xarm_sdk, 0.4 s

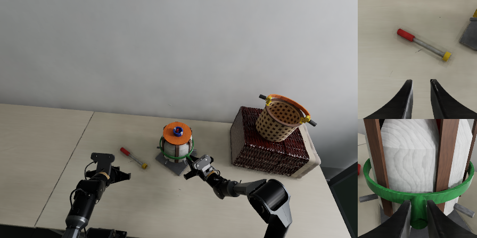R 359 -13 135, 75 61 -26, 63 -77 0, 16. L 236 300 224, 69 1 -72, 1 -100 0, 18. Camera -111 36 962, 66 2 -75, 6 -100 3
right.set_servo_cartesian([359.3, -13.2, 135.3, -179.8, -75.1, 39.0])
right.set_gripper_position(132)
left.set_servo_cartesian([236.2, 299.9, 223.5, -179.7, -43.6, 0.3])
left.set_gripper_position(153)

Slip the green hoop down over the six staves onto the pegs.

right.set_servo_cartesian([360.0, -13.6, 122.5, -180.3, -75.2, 39.4])
right.set_gripper_position(0)
left.set_servo_cartesian([236.2, 300.1, 223.5, -179.7, -43.6, 0.3])
left.set_gripper_position(154)
